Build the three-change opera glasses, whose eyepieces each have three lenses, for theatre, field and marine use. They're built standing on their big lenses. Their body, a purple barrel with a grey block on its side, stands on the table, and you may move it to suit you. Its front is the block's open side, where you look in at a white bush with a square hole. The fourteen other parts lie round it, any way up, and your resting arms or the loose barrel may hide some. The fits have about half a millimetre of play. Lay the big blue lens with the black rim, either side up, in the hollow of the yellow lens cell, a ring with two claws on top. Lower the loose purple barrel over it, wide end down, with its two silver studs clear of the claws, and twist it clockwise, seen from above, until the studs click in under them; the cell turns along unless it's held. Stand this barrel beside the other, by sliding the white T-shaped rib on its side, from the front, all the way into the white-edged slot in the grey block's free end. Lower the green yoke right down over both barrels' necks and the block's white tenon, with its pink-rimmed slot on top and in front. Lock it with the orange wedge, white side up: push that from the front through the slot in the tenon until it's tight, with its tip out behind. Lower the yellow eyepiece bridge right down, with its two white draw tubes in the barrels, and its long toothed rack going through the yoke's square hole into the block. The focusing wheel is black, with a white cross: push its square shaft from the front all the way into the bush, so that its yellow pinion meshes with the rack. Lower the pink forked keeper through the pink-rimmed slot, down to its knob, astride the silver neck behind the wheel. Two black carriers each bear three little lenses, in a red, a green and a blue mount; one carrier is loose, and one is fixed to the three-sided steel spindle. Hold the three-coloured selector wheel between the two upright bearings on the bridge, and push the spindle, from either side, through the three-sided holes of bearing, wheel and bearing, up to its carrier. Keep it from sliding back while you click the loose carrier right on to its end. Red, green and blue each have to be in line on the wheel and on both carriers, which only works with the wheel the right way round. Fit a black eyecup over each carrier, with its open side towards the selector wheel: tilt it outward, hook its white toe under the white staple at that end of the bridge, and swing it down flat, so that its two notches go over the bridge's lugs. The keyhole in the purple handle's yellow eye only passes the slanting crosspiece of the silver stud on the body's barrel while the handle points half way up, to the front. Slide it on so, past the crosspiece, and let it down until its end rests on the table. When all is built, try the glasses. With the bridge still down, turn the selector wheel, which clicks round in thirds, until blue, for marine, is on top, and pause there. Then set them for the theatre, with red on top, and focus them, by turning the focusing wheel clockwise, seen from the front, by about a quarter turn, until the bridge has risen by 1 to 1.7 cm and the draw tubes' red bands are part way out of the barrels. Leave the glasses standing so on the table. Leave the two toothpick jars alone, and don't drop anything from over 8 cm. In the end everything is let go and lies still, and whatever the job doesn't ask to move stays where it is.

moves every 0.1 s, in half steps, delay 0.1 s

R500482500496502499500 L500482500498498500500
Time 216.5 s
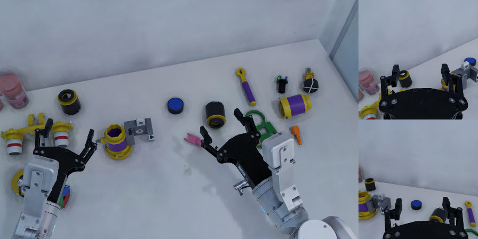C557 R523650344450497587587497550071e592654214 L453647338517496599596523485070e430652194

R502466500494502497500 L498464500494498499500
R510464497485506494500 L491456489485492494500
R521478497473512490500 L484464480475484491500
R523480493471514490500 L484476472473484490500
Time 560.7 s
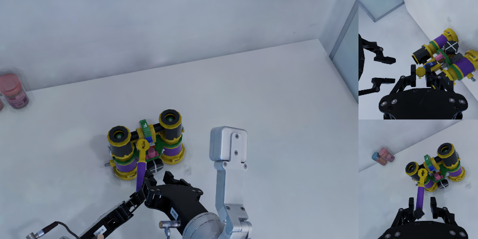C557 R497638310449550570582552523032e578655224 L487651305559537572445583502015e394613201

R564526547494476513511 L477490459475500525490
R560532548492476513508 L475490460475502523490
R560532548490474513511 L468490470477502523490
R558532548490474513508 L458492478475500525490
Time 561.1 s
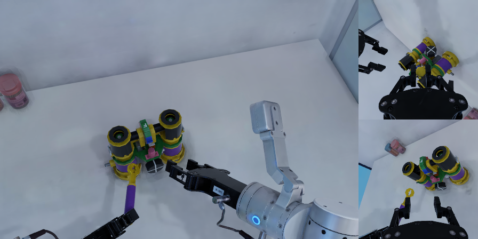C557 R506643317429545554568564536044e594651226 L482651296550561561431571486015e392606200

R553526545492480511505e574456536 L456492498475502523490
R543522538493484509500e572452538 L454494516477502523490
R527516524498492502500 L456502531477500525490
R513510510 L463506536475500523490
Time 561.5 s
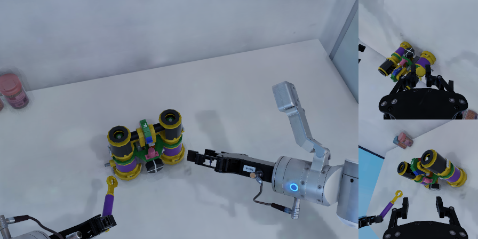C557 R514647324420542543558570541049e606644231 L471653297536583543418550472015e394603210

Re523482509 L469510538473500523490
Re527478510 L469512540475500523490
R504502501 L474512543475502523490
L476514543473502523490e545458585
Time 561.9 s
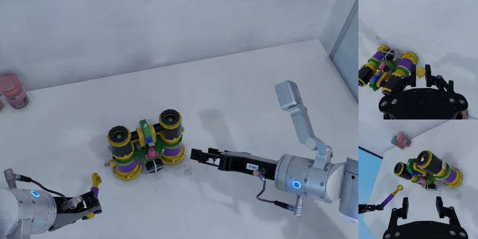C557 R514647324420542543559570541049e609642232 L465656303523594527412531465015e401600224

L482514546473500523490e555448588
Re519484509 L478512547474500527490
Re521482509 L492506531486500516490
R502504500 L503502527488500515490
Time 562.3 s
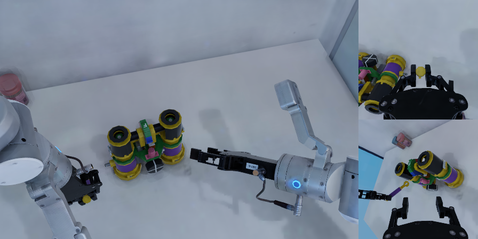C557 R514647324420542543559570541049e610641232 L462659310509599511408512462015e412591239

L511504522482500514490e567434555
L511500528486500516490
L501496522494500513490
L506498513497500506490e530468516
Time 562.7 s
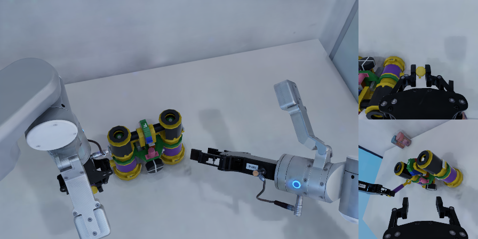C557 R514647324420542543558570541049e611640233 L465660314500600500408500462015e423581248

Re511488506 L509498507e523468509
Re511488506 L507496509
L511498509
L515498508
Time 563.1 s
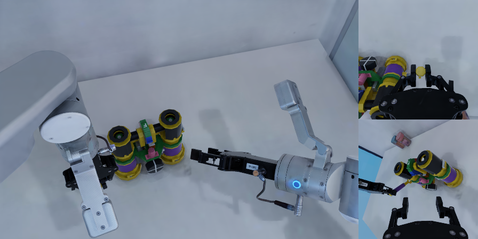C557 R514647324420542543559570541049e612639233 L467660315499600500408499462015e427577250

L513498506e523468507
L508500503e518468504
L491496505
L496496503
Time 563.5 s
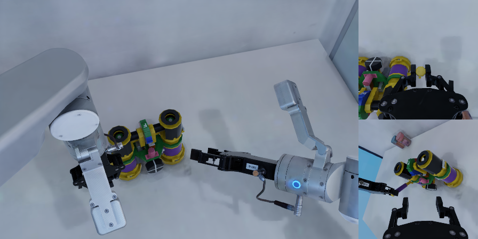C557 R514647324420542543558570541049e613639233 L469660316499600499408499462015e429575251

L500498502
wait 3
L504498503500502500490
L508496503500504502490
L508498501
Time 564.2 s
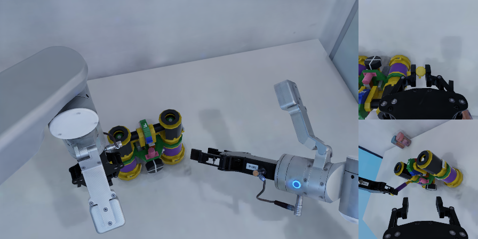C557 R514647324420542543558570541049e613639233 L470660316499600499407499463015e430574251

Le510484501
Le506484499
L496498501
hold
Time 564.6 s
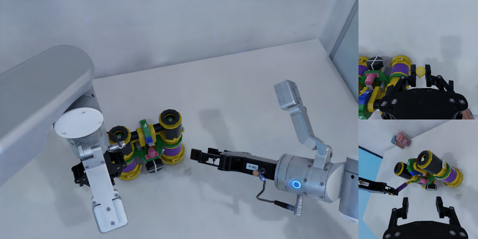C557 R514647324420542543558570541049e613639233 L470660316498600499407498463015e432573251

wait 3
L500500500
L502500502500502502490
L506500503
L506500501e524472503
L504500501e526468501
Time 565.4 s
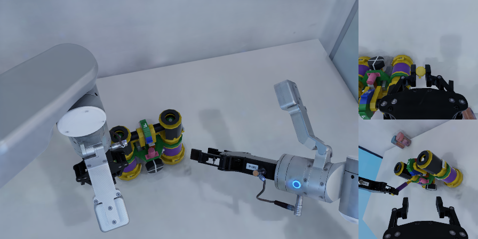C557 R514647324420542543558570541049e613639233 L471660316499600499407498464015e433572252

L501496504
L503498504
L505498505
L508498503
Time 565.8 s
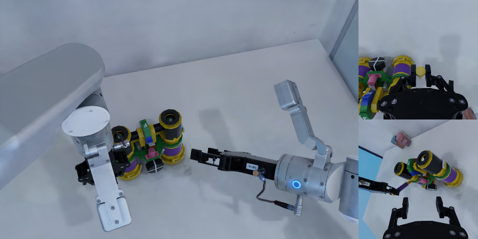C557 R514647324420542543558570541049e613639233 L471660317497600499407497464015e437568252

L508500503e514488502
L508500503e514488502
L504498503
L504498503
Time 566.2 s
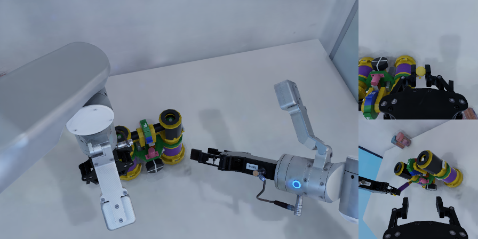C557 R514647324420542543558570541049e613639233 L473660317498600499407497464014e438567253

L506498503
L504498503
hold
hold
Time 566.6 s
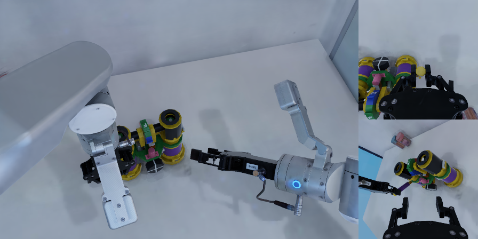C557 R514647324420542543558570541049e613639233 L473660318498600499407497464014e438567252

hold
L503504496504500501508
L503510492510500503500
L506516485513502506500
L507522481515502506500
L507526479517502508500
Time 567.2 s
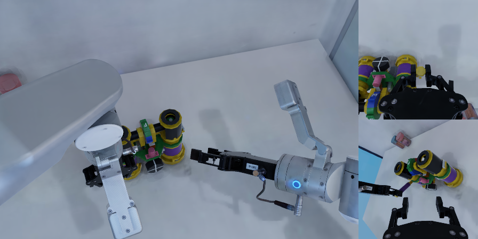C557 R514647324420542543558570541049e613639233 L474662316494599509407498464015e436565251

L505530478519502509508
L505532480519502509500e476510495
L505532480519502509500e478520497
L509536481517500506500
